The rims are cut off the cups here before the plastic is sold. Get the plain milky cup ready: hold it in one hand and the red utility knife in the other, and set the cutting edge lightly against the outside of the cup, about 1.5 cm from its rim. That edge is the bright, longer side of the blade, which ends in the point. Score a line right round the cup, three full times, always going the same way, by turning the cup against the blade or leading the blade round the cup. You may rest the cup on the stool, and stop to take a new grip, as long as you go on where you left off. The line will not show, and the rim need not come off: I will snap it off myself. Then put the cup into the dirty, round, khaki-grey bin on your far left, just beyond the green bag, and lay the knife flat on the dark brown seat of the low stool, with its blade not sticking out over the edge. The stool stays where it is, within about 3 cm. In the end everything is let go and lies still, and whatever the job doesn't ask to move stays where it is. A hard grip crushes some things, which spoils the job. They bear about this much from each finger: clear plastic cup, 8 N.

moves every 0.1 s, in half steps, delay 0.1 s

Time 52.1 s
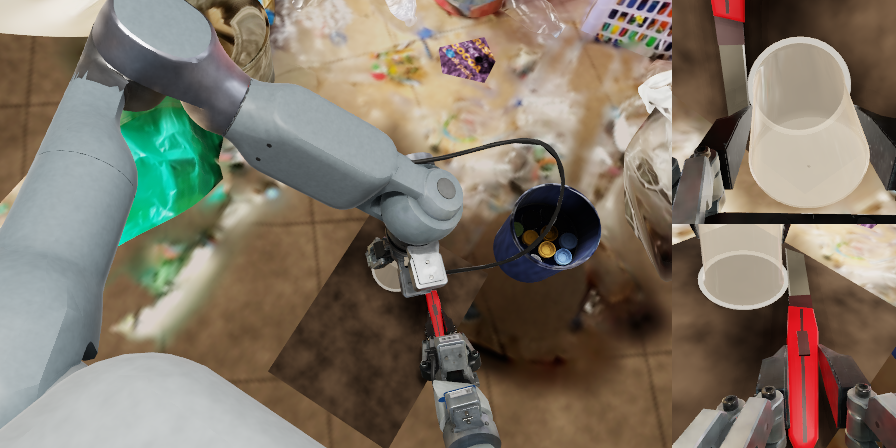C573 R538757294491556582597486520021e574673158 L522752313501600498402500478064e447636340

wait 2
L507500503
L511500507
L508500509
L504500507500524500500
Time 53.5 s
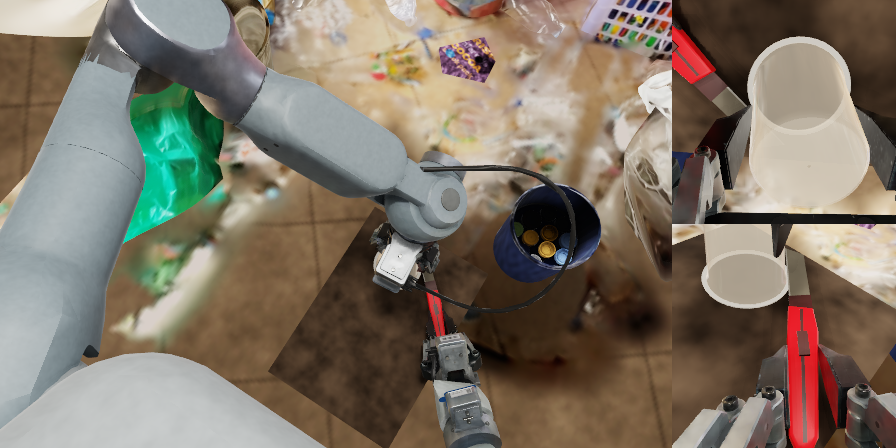C573 R538757294491556582597486520020e574673158 L523752315499600499416500554064e452629341

L504498500500554500500
L504498502499556498500
L504498502499556498500
L504498500500554500500
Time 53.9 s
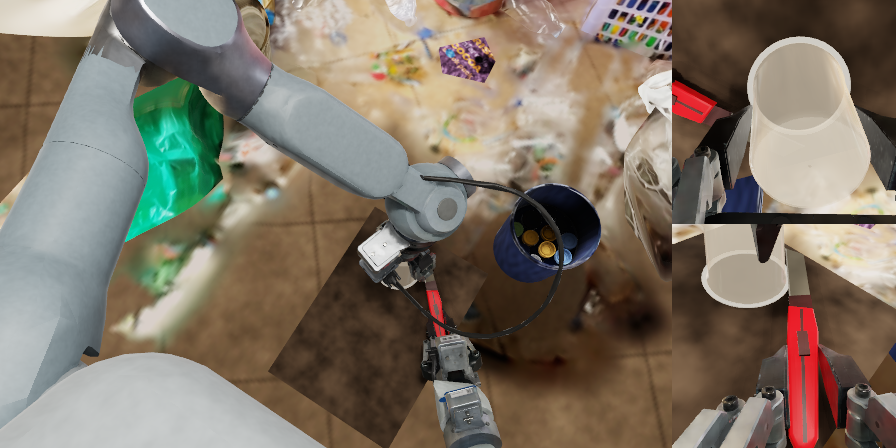C573 R538757294491556582597486520021e574673158 L523752315498600499440500580064e454626341

L506498499500556500500
L504500500499556498500
L504500502501554497500
L503498501500554500500e536452494
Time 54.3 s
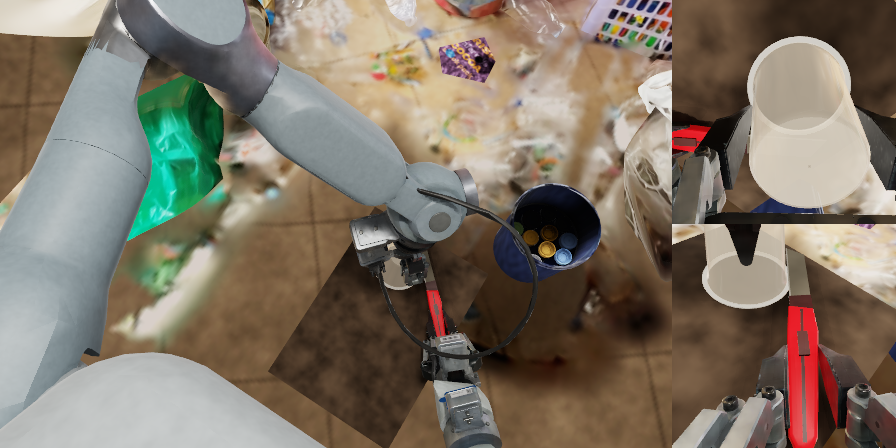C573 R538757294491556582597486520021e574673158 L524752315498600500482500598064e458622341

L503498498500554500500e549442491
L500498504503556501500
L500498507502556499500
L501498502500556500500e549444481
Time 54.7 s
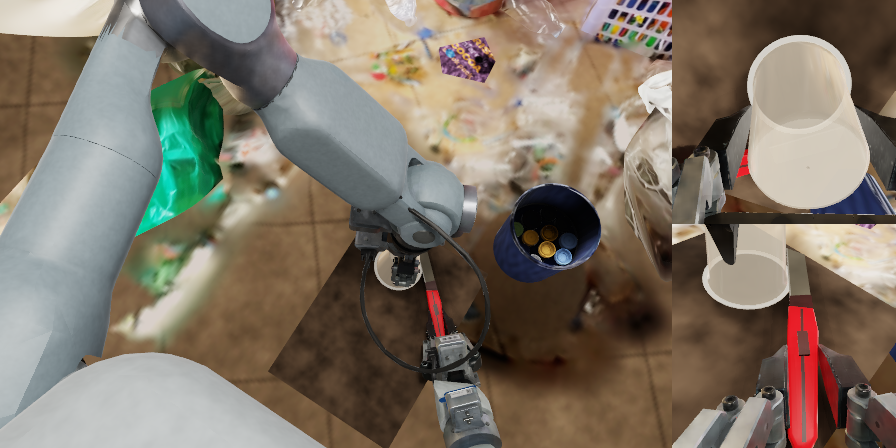C573 R538757294491556582597486520021e574673158 L524752314498600500518500598065e464614340

L501498502500554500500e561436474
L503498508503556501500
L501498509502556499500
L504498507502556499500
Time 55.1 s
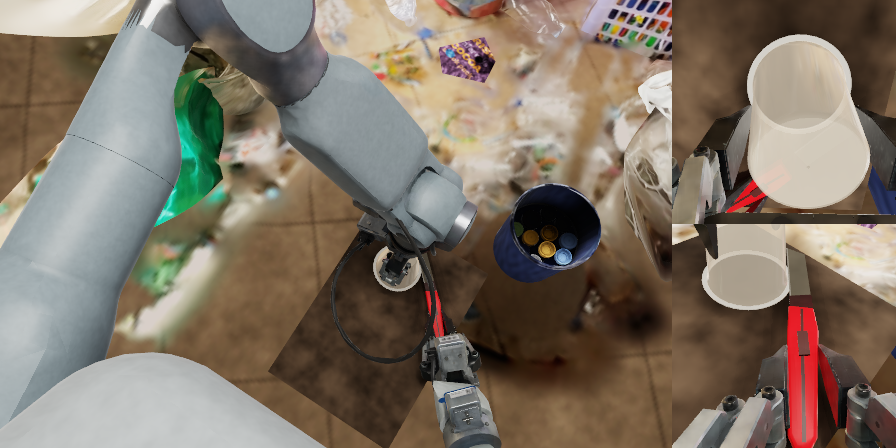C573 R538757294491556582597486521021e574673157 L524752314498600500556501583065e473605336

L504498507502554499500
L503498505502554499500
L503498505502556499500e500496500
L502498503500556500500e492504505
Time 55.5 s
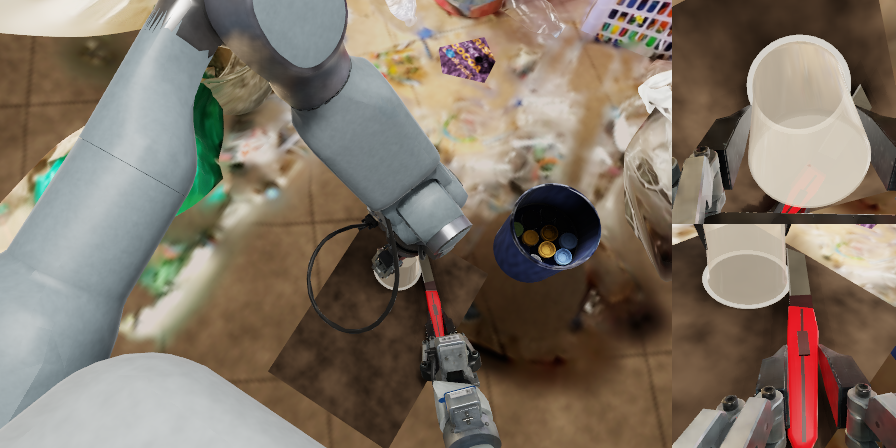C573 R538757294491556582597486520021e574673157 L524752314498600502584501554065e479600332

L505498497497552499500
L506498501499554498500
L505498504502556499500e500498500
L503498505502556499500e492506505
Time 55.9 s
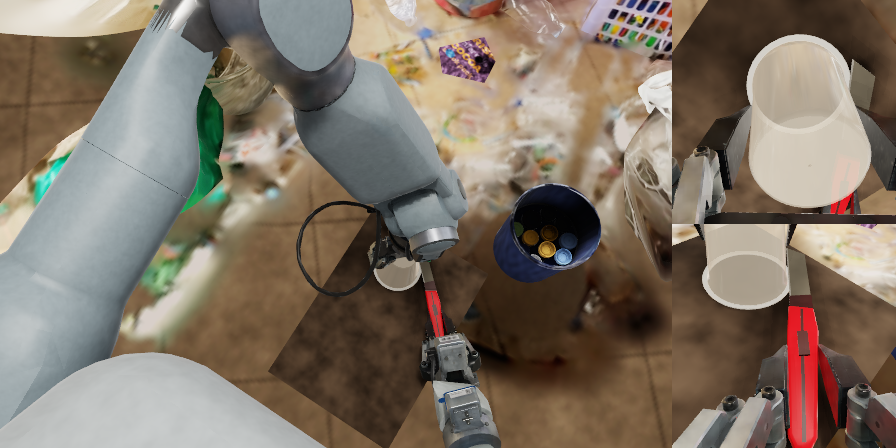C573 R538757294491556582597486520021e574673157 L524752314499600502599501515065e481599331

L506498499499554498500
L506498499499530498500
L506498501500508500500
L505498504
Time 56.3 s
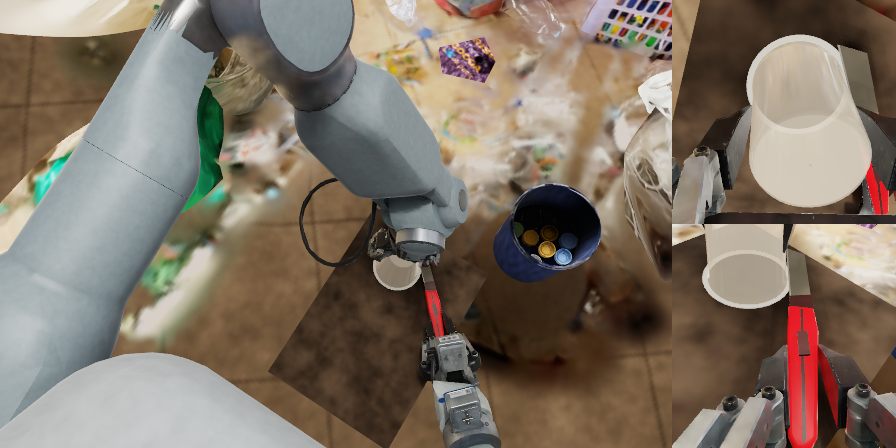C573 R538757294491556582597486520021e574673157 L524752313499600501599501487065e481598331

L505498504
L505498504
L505498504
L505498504
L505500504
L504500502
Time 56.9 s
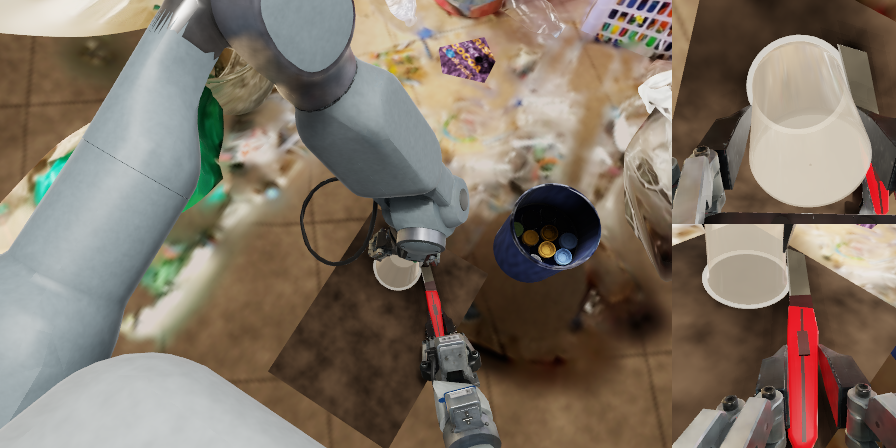C573 R538757294491556582597486520021e574673157 L524752314499600501599501486065e481598331

hold
hold
hold
L496500500502496499525
L490500499502494499525
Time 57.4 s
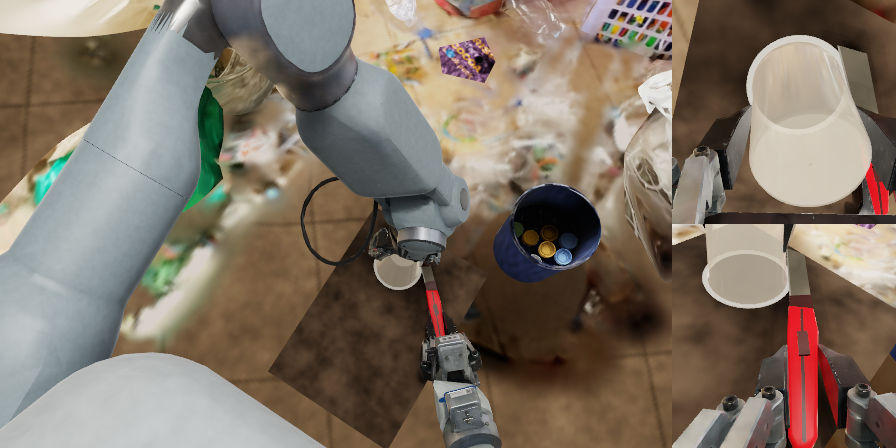C573 R538757294491556582597486520021e574673157 L525752314500600502599501487067e481598331

L489500493497492499519
R506500501 L490502492498492501505e479514515
R506500501 L494502494498452501500e457534529
R504500502 L493504488496412500500
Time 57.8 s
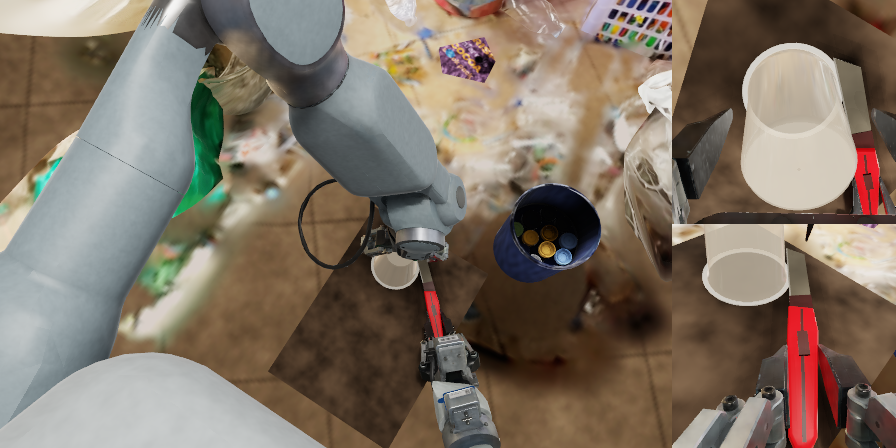C573 R537757294490556582597486521021e574673157 L524752315500600503600500498089e477600333

L491504489496398500500
L495502489497398499500
L497502488497398499500
L497502483496398500500
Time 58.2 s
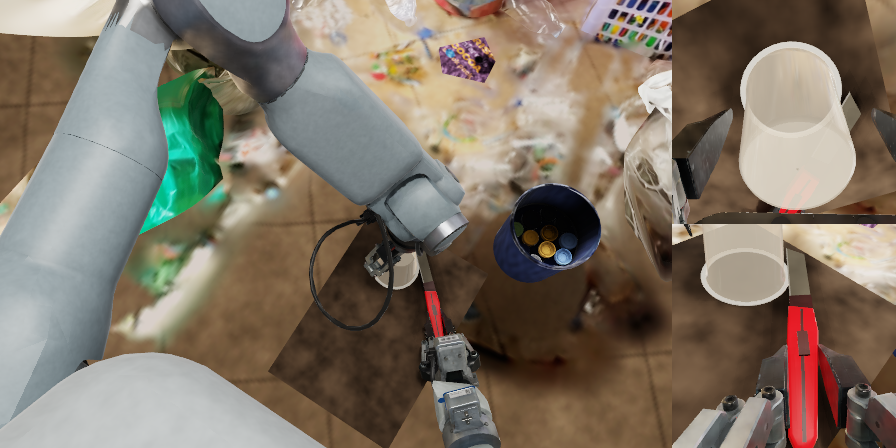C573 R538757294490556582597486521021e574673158 L524752316499600503575499566089e466610339

L498504482496398500500
L496502498501392502500
L487502506502380503500
L485502498499372503500
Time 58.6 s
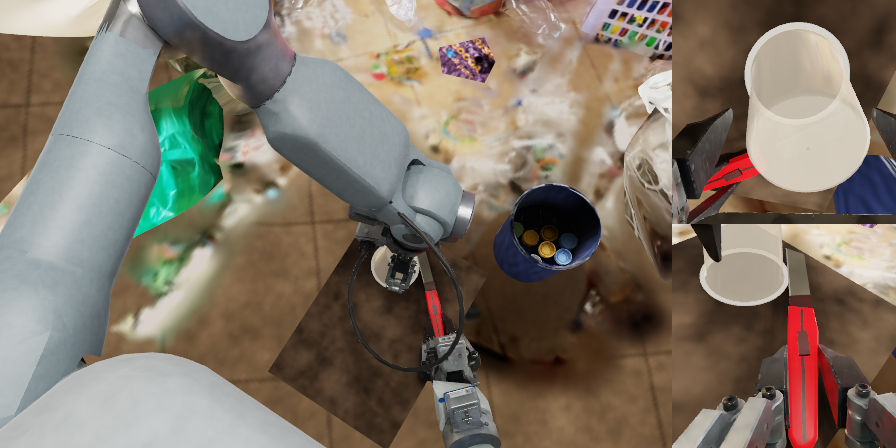C573 R538757294491556582597486521021e574673158 L525752315500600501521499598089e462615340

L486502492498368504500e483520503
L483502492496370505500e487520501
L485502498499372506500
L491502496499386503500
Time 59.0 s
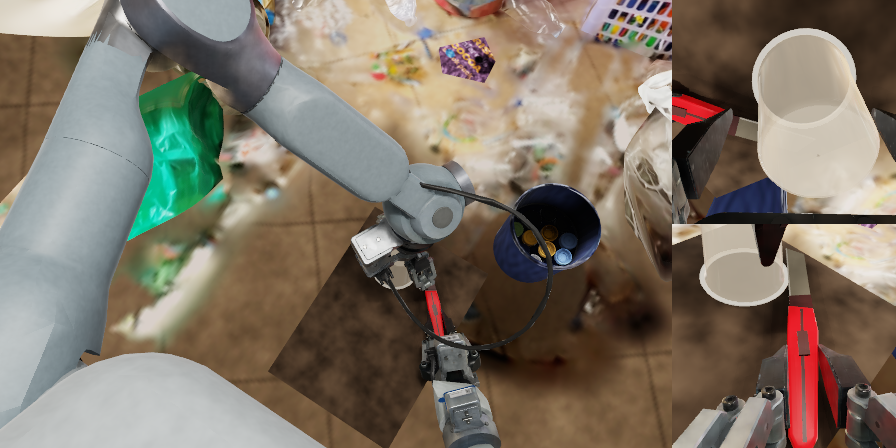C573 R538757294491556582597486520021e574673158 L524752315499600499440500580089e457621341

L497502492497396499500
L497502492499398498500
L496504493500398500487e459562495
L498502489497398499487e457568491
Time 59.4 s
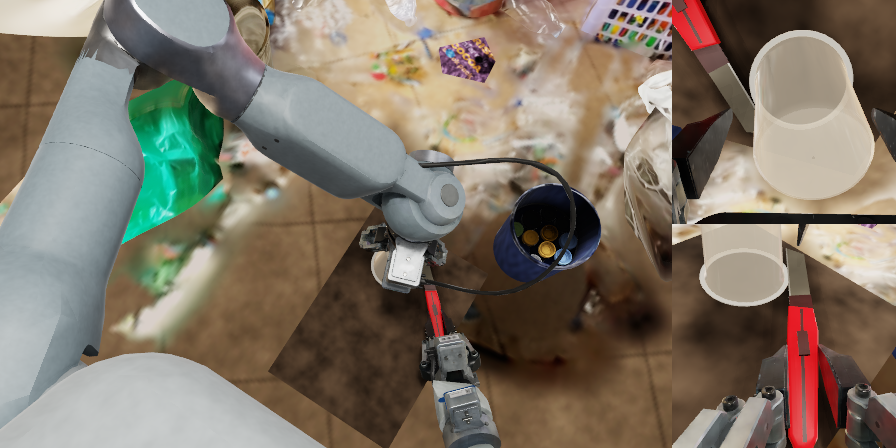C573 R538757294491556582597486520021e574673158 L523752315500600500401500514088e451629341

L499502487494440499490
L497502492497484499500
L497502495
L495502496
